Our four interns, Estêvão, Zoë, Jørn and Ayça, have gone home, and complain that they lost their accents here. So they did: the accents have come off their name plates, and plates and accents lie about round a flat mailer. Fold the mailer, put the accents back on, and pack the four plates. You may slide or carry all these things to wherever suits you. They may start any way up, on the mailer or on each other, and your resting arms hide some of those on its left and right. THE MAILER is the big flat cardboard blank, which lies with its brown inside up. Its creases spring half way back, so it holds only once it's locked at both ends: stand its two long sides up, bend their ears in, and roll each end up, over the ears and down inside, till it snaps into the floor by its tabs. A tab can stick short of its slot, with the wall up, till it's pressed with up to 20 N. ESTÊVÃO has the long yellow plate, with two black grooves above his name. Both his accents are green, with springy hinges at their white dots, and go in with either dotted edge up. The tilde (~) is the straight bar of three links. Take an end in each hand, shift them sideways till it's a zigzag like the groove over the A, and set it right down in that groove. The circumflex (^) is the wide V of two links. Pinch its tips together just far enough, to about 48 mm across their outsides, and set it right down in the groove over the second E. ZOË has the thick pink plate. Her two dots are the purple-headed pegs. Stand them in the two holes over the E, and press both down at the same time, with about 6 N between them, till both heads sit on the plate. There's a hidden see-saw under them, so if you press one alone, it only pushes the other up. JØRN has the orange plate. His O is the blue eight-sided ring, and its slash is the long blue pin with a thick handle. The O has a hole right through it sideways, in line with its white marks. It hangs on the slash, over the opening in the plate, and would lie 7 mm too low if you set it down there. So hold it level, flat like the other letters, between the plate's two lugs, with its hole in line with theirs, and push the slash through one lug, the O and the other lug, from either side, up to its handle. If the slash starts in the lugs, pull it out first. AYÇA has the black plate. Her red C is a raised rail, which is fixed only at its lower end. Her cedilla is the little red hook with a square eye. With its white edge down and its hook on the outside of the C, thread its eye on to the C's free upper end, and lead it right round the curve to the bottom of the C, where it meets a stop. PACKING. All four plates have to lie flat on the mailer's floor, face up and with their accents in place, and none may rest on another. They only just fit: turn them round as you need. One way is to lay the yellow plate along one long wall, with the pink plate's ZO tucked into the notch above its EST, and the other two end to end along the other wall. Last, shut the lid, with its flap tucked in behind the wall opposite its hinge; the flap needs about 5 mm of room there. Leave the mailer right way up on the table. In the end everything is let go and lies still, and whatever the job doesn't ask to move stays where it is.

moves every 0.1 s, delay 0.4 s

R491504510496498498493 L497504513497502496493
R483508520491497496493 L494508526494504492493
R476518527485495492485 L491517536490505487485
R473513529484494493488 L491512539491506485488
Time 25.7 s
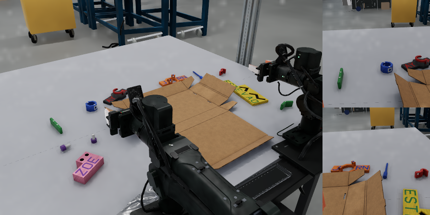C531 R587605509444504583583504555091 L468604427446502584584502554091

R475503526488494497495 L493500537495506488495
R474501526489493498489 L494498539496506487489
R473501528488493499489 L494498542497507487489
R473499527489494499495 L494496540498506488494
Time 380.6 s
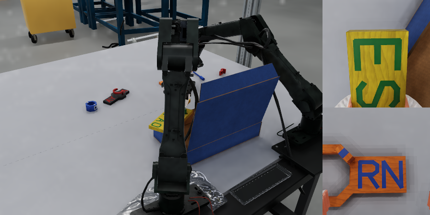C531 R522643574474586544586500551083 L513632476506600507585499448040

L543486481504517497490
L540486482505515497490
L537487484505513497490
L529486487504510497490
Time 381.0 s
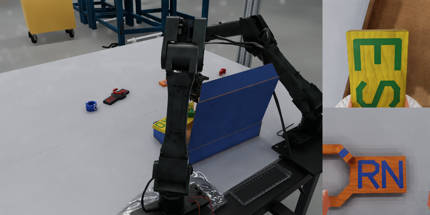C531 R522643574474586544586500551083 L523632471507600506574499433040

L524487490504508497490
L521487492504507497490
L519487492504506497490
L518486493504505496490
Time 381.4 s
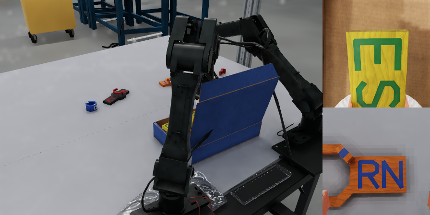C531 R522643574474586544586500551083 L536632465509600505562499421040

L515486494504505496490
L514486495504504496490
L515486495504504496490
L515486495504504496490
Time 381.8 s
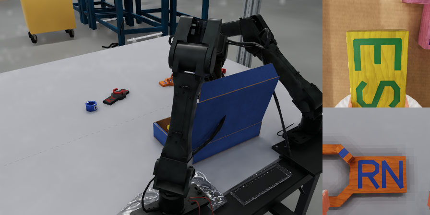C531 R522643574474586544586500551083 L540632462509600504558498418040

L515486495504504497490
L512486497504503497490
L509487498504502496490
L507486500504502496490
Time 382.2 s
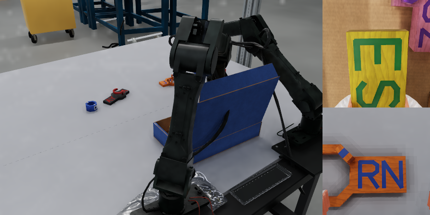C531 R522643574474586544586500551083 L542632461509600504555499417040

L506486500504502497490
L506486500504501497490
L506486500504501497490
L506486500504501497490
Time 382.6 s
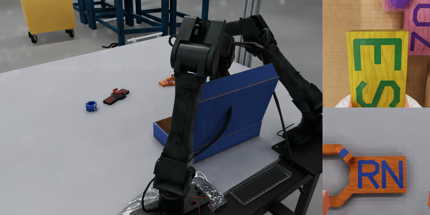C531 R522643574474586544586500551083 L544632460509600504553499415040

L506486500504501497490
L506486500504501497490
L506486500504501497490
L505488500503501497490
L504493499501501498490
L503498499
L503499500
L503500500
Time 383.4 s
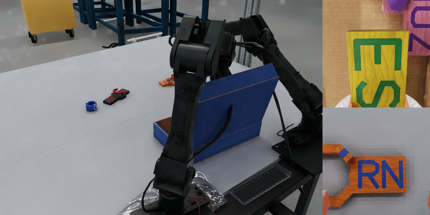C531 R522643574474586544586500551083 L545629460511599507553500415040

L503499500
L503499500
L502499500
L502500500
L502499500
L502499500
L502500500
L502500500
L502501499
L502502499
L502506499
L501510498
L501513497
L500513496
L501510497
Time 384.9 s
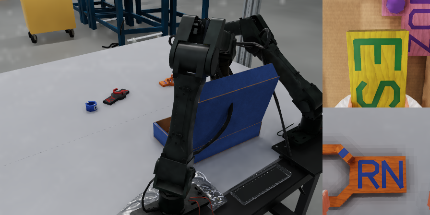C531 R522643574474586544586500551083 L545629460511599508553501415040

L501510497
L501510497498501500490
L501510497
L501510497
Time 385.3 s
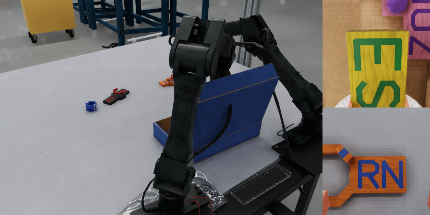C531 R522643574474586544586500551083 L545633460511599508553501415040

L501511497
L501511497
L501510497
L501508497
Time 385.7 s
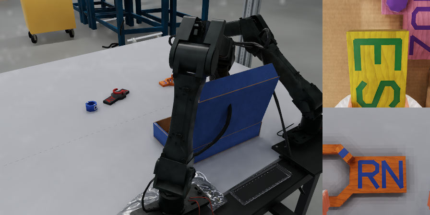C531 R522643574474586544586500551083 L545634460511599508553501415040

L501508497
L501507498
L501507498
L501507498
